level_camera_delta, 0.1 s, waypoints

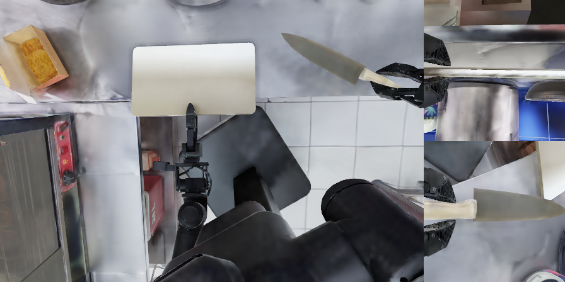R 404 731 55, -50 83 25, 44 0 90, 26. L -117 812 -26, -4 24 97, -1 -97 24, 14. Camera 868, -6 98 -17, 100 6 0

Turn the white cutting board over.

R499500500500500500474 L505507501504502500486
